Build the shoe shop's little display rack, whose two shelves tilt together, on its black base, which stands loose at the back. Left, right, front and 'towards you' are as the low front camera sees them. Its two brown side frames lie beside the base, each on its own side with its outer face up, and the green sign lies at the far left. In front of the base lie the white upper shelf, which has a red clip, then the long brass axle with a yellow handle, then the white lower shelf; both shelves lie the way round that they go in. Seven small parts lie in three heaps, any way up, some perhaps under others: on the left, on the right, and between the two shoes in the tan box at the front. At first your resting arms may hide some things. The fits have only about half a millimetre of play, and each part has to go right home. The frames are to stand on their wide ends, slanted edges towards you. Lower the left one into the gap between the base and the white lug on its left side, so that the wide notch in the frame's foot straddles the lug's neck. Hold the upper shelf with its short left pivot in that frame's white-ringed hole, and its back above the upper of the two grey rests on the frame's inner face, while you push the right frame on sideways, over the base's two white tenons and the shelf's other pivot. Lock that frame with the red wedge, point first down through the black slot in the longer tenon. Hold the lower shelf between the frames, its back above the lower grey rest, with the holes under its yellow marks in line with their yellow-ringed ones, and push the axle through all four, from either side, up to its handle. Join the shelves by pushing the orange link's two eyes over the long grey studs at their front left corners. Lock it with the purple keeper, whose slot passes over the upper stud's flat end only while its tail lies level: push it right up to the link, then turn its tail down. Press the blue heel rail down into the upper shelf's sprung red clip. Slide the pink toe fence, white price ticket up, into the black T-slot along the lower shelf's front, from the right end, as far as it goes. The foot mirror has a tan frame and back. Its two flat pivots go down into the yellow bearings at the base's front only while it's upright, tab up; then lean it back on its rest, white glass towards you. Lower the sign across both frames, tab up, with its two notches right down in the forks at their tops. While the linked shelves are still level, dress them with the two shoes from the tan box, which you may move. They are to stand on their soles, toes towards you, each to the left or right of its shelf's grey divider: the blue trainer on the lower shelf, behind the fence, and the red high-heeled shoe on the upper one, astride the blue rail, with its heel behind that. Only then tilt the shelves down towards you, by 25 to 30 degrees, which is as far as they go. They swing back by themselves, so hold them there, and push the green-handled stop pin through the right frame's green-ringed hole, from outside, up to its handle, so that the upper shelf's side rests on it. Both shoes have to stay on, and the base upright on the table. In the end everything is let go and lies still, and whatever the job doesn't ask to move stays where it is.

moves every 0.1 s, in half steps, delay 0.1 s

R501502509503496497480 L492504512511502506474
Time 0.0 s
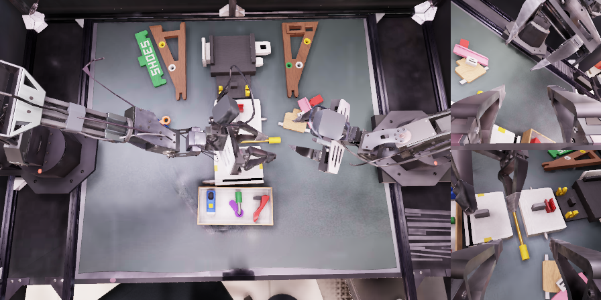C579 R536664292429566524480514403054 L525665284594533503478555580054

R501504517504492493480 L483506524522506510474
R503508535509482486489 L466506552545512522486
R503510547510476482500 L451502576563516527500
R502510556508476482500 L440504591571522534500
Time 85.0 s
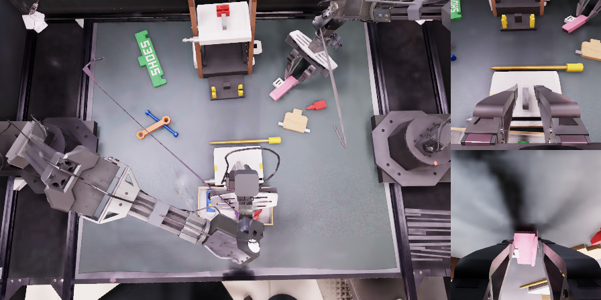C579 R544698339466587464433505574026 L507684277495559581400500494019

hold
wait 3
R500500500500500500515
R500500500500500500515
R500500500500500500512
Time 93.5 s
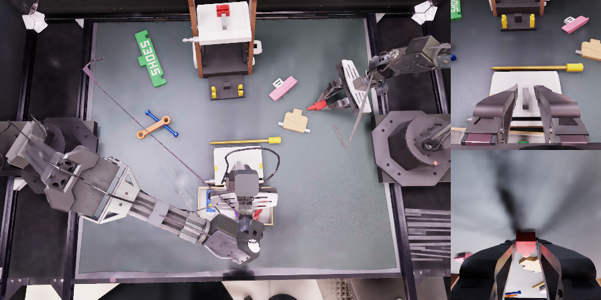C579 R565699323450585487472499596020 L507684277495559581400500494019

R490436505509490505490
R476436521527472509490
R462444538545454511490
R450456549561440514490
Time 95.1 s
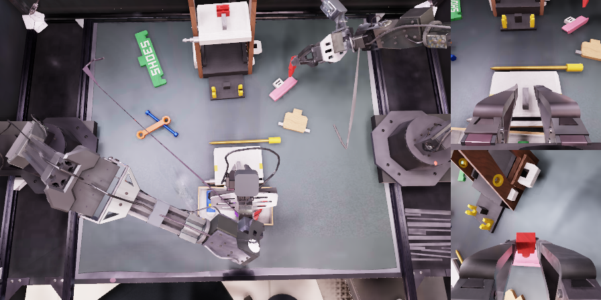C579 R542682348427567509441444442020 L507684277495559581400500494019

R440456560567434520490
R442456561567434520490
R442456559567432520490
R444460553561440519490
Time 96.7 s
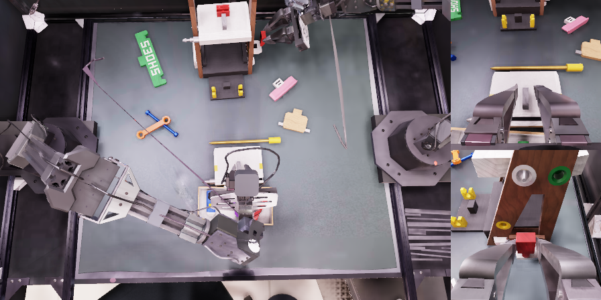C579 R523682365416554491510500401020 L507684277495559581400500494019

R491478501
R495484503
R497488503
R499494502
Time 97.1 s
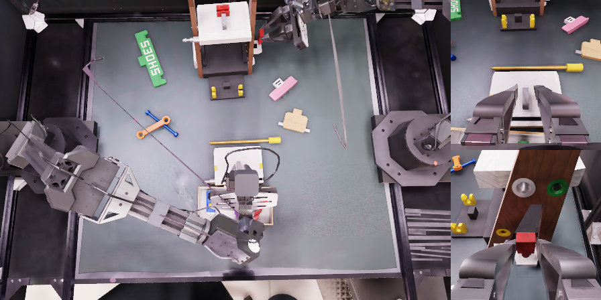C579 R521680365415552492510500400020 L507684277495559581400500494019

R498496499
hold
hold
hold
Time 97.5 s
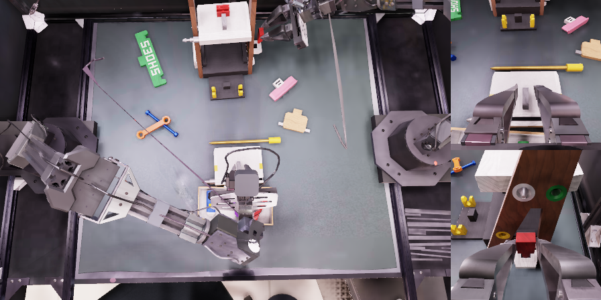C579 R521679365415552492510502401020 L507684277495559581400500494019

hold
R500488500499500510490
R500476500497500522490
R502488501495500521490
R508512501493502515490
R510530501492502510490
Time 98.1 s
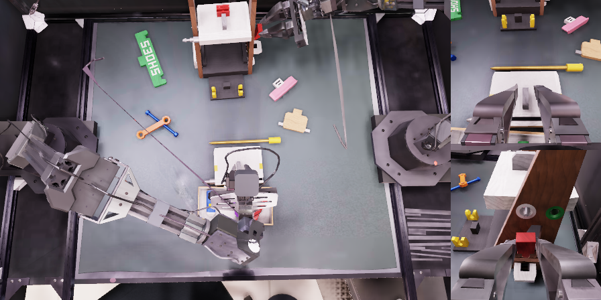C579 R519674365409541491512504401020 L507684277495559581400500494019

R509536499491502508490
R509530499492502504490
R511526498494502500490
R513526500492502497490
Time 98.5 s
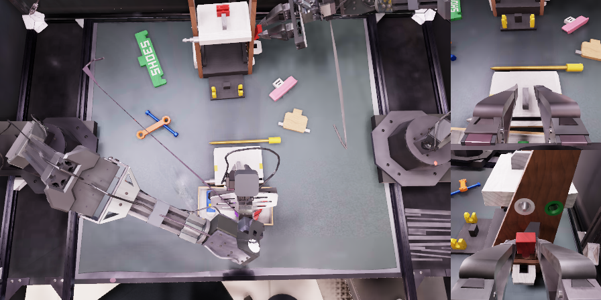C579 R519676365407536491511504401020 L507684277495559581400500494019

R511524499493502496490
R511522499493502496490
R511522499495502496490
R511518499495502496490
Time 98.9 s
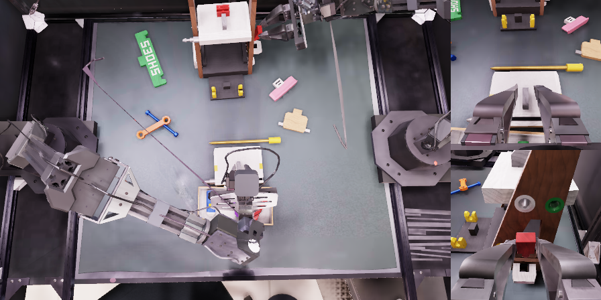C579 R519677365407536491511504401020 L507684277495559581400500494019

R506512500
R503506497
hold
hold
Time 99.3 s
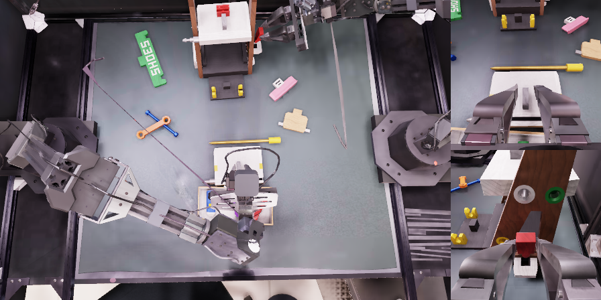C579 R520678365408537491511502401020 L507684277495559581400500494019

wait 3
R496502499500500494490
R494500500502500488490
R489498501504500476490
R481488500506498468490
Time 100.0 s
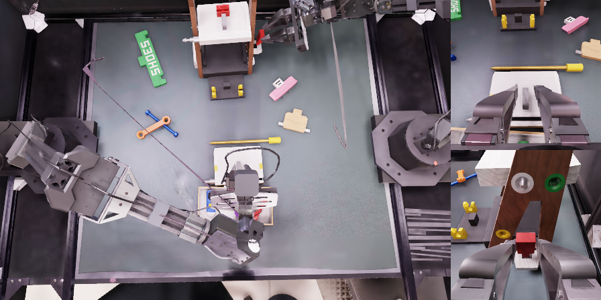C579 R521682365410544491509498400020 L507684277495559581400500494019

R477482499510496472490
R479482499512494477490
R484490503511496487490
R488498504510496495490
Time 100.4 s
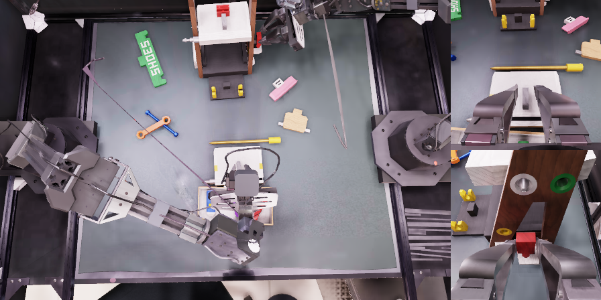C579 R520683364420559491509497400021 L507684277495559581400500494019

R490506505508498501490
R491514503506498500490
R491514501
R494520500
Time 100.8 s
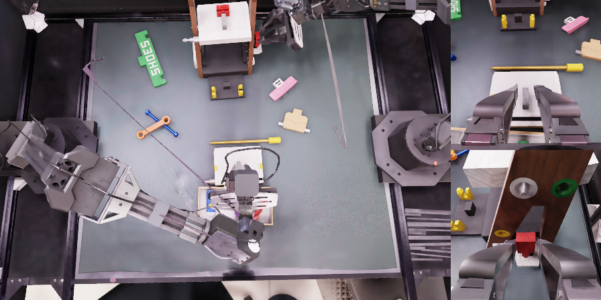C579 R519683365420560492509499400021 L507684277495559581400500494019

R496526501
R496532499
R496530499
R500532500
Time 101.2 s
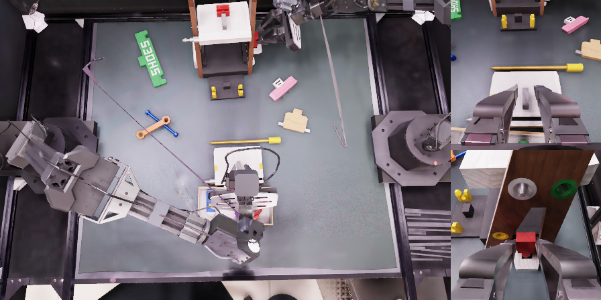C579 R518684365419559492509500400021 L507684277495559581400500494019

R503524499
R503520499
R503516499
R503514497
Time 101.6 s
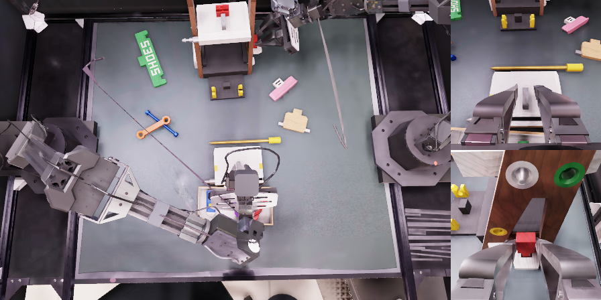C579 R518686365420559492509500400021 L507684277495559581400500494019

R505514497
R503514497
R503514497
R503512497
R505514497
R503514497
R505514497
R503512497
R503512497
R503512497
R503512497
R504512499
R503512497
R504510499
R503512497
R504512499
R503512497
R504510499
R504512499
R503512497
R503512497
R503512497
R503508499501498498514
R502504501500500500511
R502502501500500500509
R498494499
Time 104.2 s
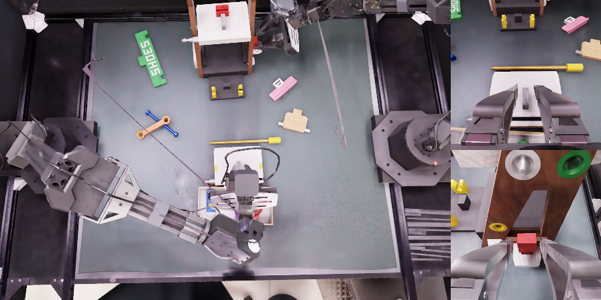C579 R518688365420560492510500400031 L507684277495559581400500494019

R497494501
R497494503
R499492504
R497492503
R497494501
R499494502
R505490504
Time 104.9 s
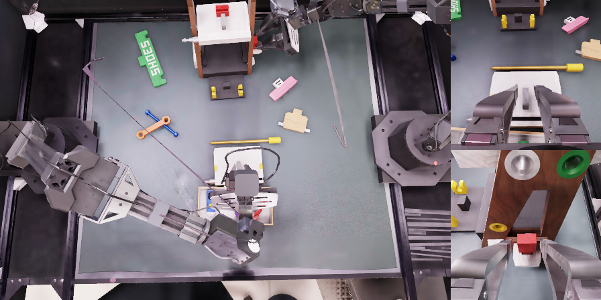C579 R518688365420560492510499400031 L507684277495559581400500494019

R512486502
R527476496
R536468493502498501500
R533470458499492497500
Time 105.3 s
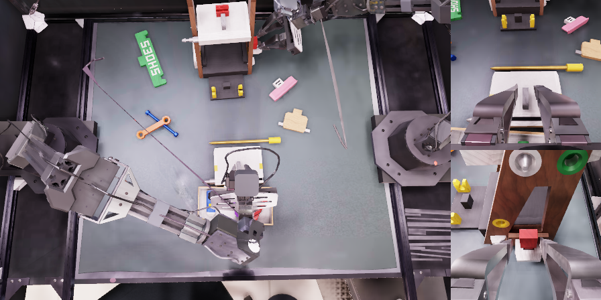C579 R521687364420560492510499400031 L507684277495559581400500494019

R526478424495488496500
R516486385493482496500
R507494359491476495500
R504496345492472493500
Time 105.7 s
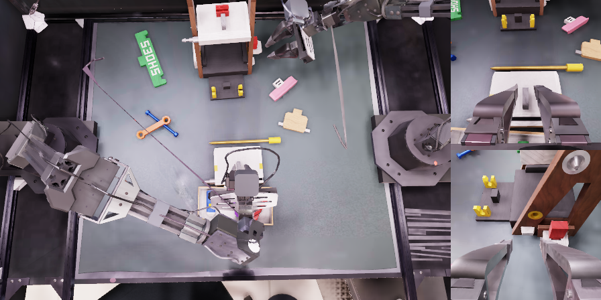C579 R526684352422561485516496401031 L507684277495559581400500494019

R506498346492472493500
R507498365500478487500
R511502386509484480500
R509502418524492468500
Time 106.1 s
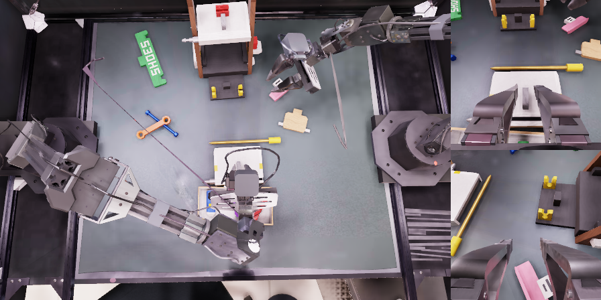C579 R527683327429565473530493405031 L507684277495559581400500494019

R507504443535500459500
R505502460541510467500
R502500469542514481500
R491496463523512508500
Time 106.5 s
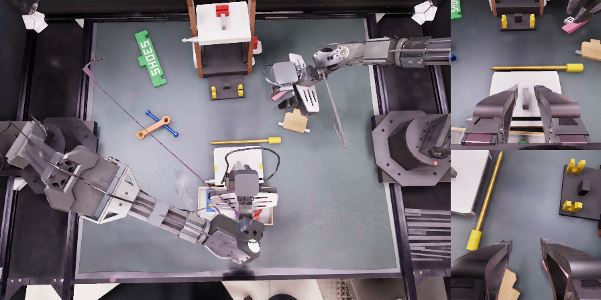C579 R529684317445583488524502403031 L507684277495559581400500494019

R489494465509512524500
R506502483502524526500
R505504479493522521500
R501504466488516517500
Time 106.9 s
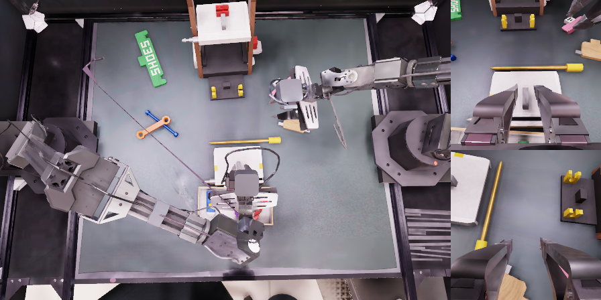C579 R528683312435576499517513402031 L507684277495559581400500494019

R495500465485514518500
R498502476488518517500
R503504492493522515500
R511508506497526509500
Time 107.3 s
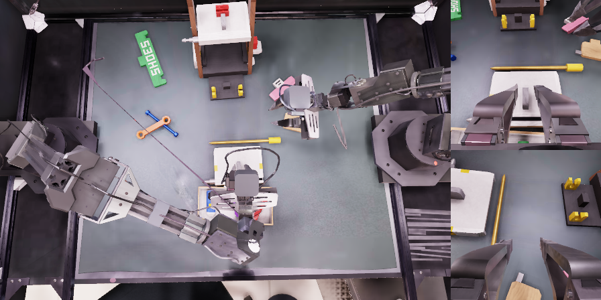C579 R527683308427569501509512401031 L507684277495559581400500494019

R513518473486514510500
R514528435475502513500
R510532425481490506500
R509534436489486496500
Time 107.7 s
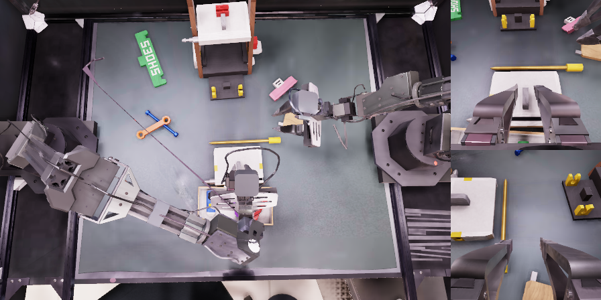C579 R529685303423563502502505400031 L507684277495559581400500494019

R507528460494490492500
R505520479497494495500
R504514489
R503512491
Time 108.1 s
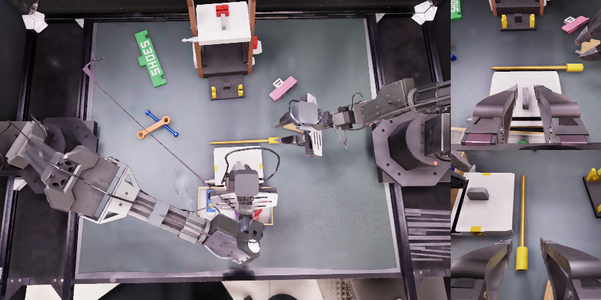C579 R530687298423564496506501400031 L507684277495559581400500494019

R503510491
R503510491
R503506492
R502506494
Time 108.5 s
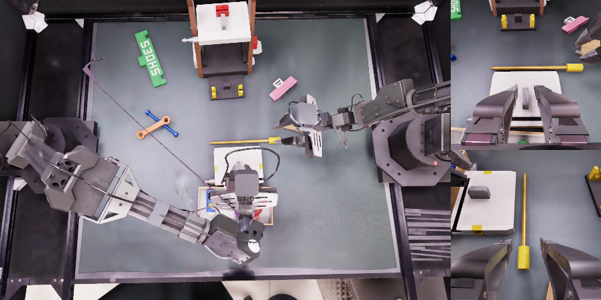C579 R530688297424564496506501400031 L507684277495559581400500494019

R501504498
hold
hold
hold
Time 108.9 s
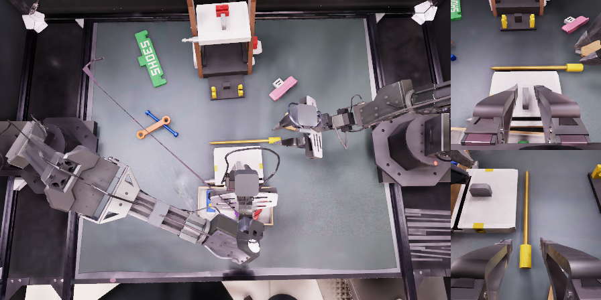C579 R530689296424565495507501400031 L507684277495559581400500494019

R502508501
R504516501
R504526501
R504532501
R503530503
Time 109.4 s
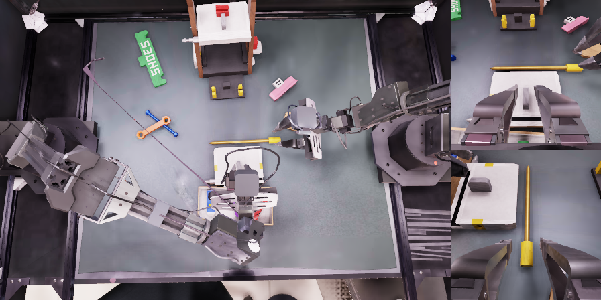C579 R530692296424565495508501400031 L507684277495559581400500494019

R501522503
R501518504
R501518503
R501516504
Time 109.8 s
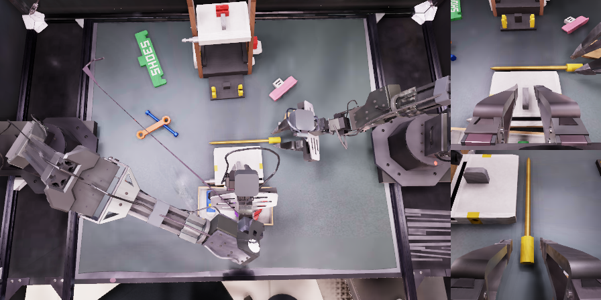C579 R530696296424565495508501400031 L507684277495559581400500494019

R501516504
R501514504
R501512504
R501506504
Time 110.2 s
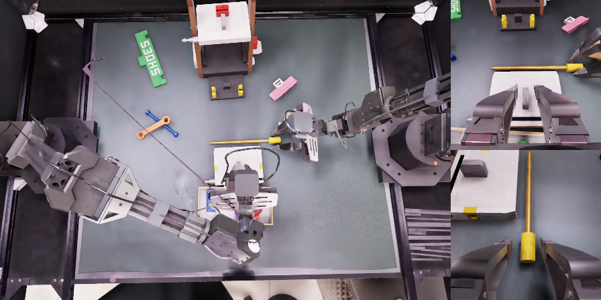C579 R530699296424565494508501400031 L507684277495559581400501494019

R501502504
R503504505
R503502505
R503504503
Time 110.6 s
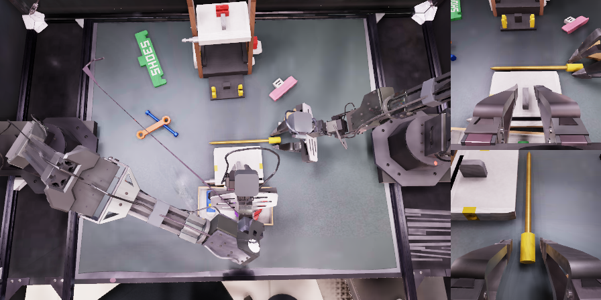C579 R530699296423564495508501400031 L507684277495559581400501494019

R503502503
R503502503
hold
R501502503501500498470
R501502503501500498470
R501502503499500497484
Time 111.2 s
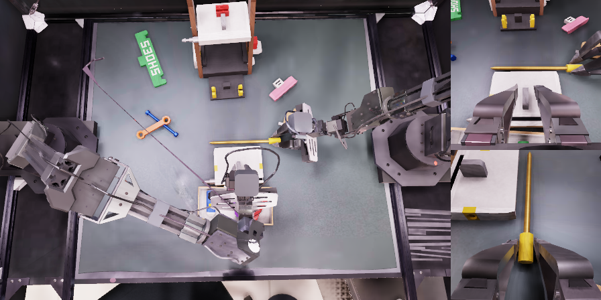C579 R530699296423564495508501400017 L507684277495559581400501494019

R501502503499500497485
R501502503501502498485
R502502501501502498485
hold
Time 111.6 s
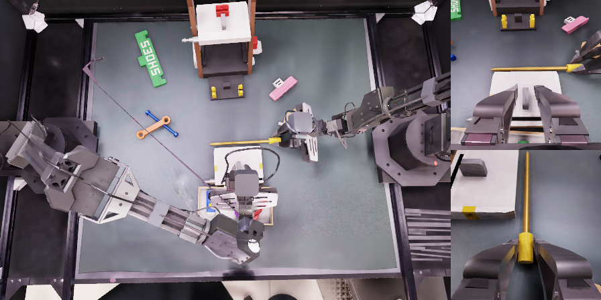C579 R530699296424564495508501400016 L507684277495559581400501494019

hold
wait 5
L500508500
L500516500
L500528500
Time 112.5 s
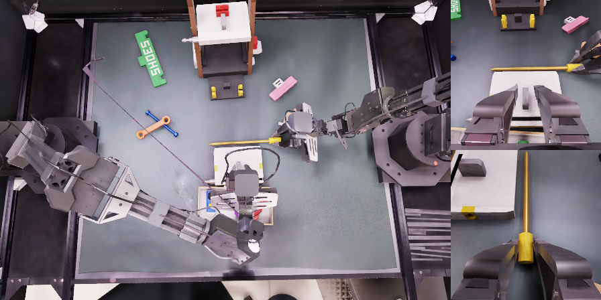C579 R530699296424565495507501400016 L508684277496559581400501494019

L498540499
L496544501
L496536501
L496530501
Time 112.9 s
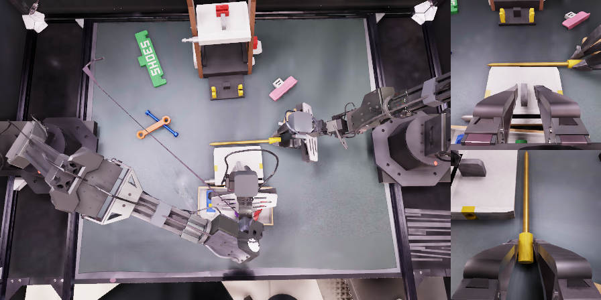C579 R530699296424565495507501400016 L508688277496559581400502494019

L496528501
L496530501
L496530501
L496526501
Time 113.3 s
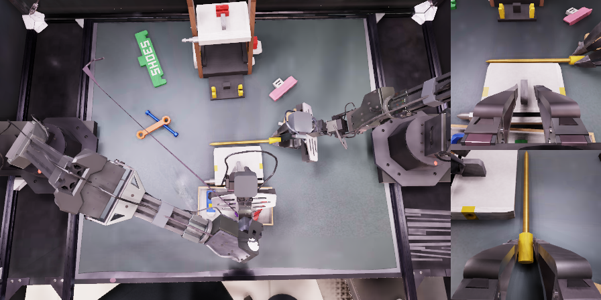C579 R530699296424565495507501400016 L508691276496559581400502494019

L497522501
L497520501
L497518501
L497514503
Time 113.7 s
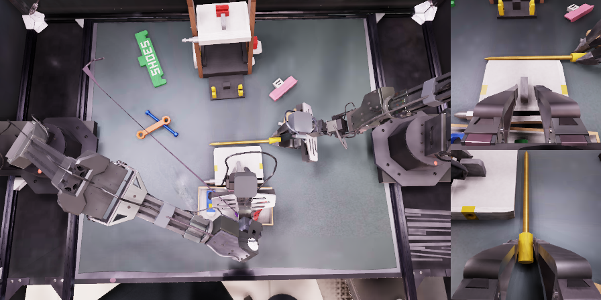C579 R530699296424565495507501400016 L508693277496559581400501494019

L497512503
L497512503
L497512501
L496510501
L497506501
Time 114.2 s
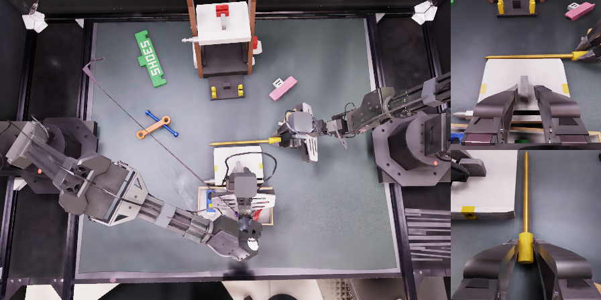C579 R530699296424565495507501400016 L508694277496559581400501494019

L497504501
L497504501
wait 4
L498504499
hold
L500502500500500500481
L500502500500500500481
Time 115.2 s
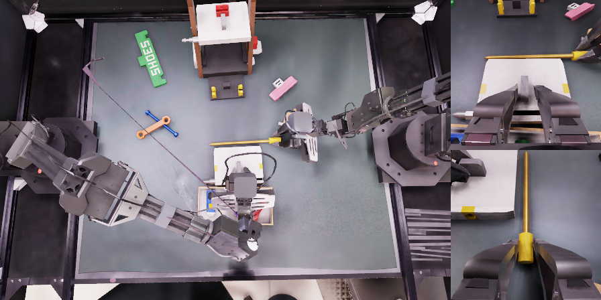C579 R530699296424565495507501400016 L508694277496558581400501494014

L498504499499500502491
L500504500500498500491
L498504499500498500491
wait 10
R500490500
R503482499
R506460502
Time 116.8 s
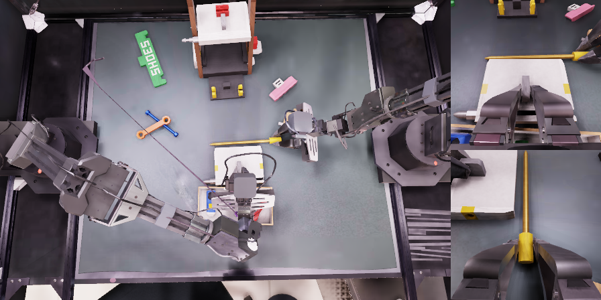C579 R531699296425566495507502400016 L508694277496558581400501494010

R505436504
R523434520498498506490
R539442534500498506490
R538456536502498507490
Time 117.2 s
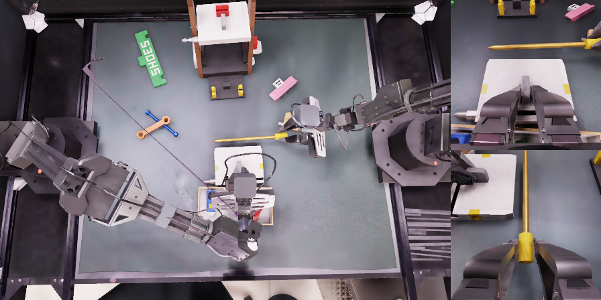C579 R535692299426567495507500400016 L508694277496558581400501494010

R539468541502496507490
R542474544500494506490
R547474556500496506490
R530480536501496504490
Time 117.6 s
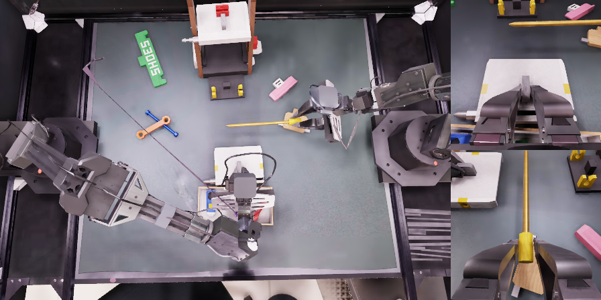C579 R543688308425566495507501400016 L508694277496558581400501494010

R526482536503494505490 L500496500
R528482541501492504490 L501490498
R534478562498498506490 L501482498
R531476572500498506490 L499468502
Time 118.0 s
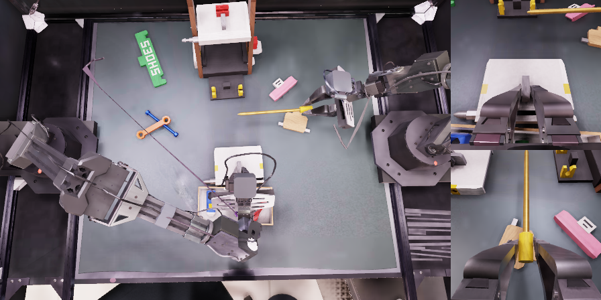C579 R551687316425566494508501400016 L507694277496558581400501494010

R526474572502496507490 L500454506
R528478575500496506490 L502440507
R516480554500496506490 L506442508
R517482556 L507440523500500494491
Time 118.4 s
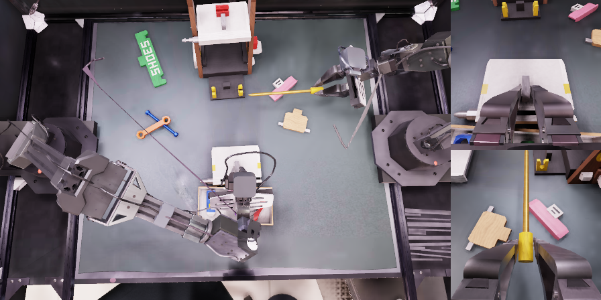C579 R558685329424565494509501400016 L506692277494558581400498494010

R516482565 L506440540502500494491
R522480579 L506436551503498492491
R517482563 L507442542501498492491
R515482562 L504446550501500492491
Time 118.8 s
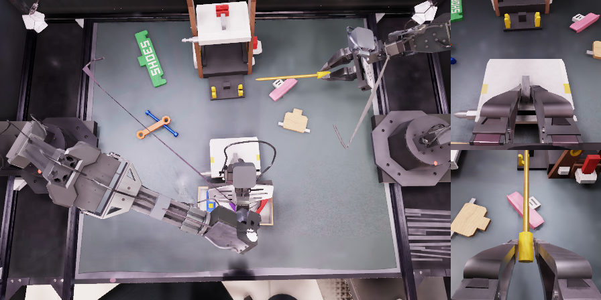C579 R563683339424565494509501400016 L505688282492558581400497493010

R514482570 L503446560503500492491
R521482581 L502446575503500491491
R514482564 L504452563503500492491
R503486554 L503452566503500492491
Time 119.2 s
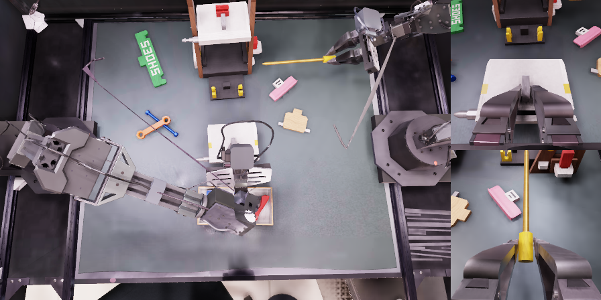C579 R567683350424565493509500400016 L504685292492558581400497492010

R495490547501496504490 L501450572504500493491
R493492551 L498448580504500493491
R485498539 L498446588504498493491
R476502528 L498448588504500493491
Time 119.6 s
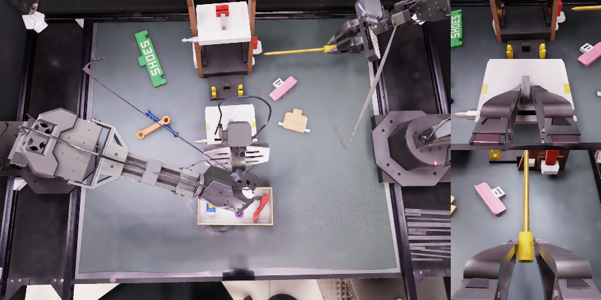C579 R568683358424564492511500401016 L502682304491557582400497491010

R468504519 L498448586505500491491
R466500512 L498452588505500491491
R470496509505498504490 L499458584504500493491
R476490509505498504490 L502462564503500492491
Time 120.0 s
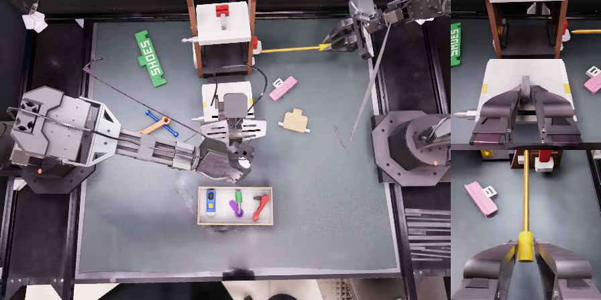C579 R565686360424564492509499400016 L500679318490557582401498490010

R480488508503498503490 L503472554504502493491
R485486508 L506480544504502493491
R487486508503498503490 L507480536504502493491
R487484506503498505490 L507482534504502495491
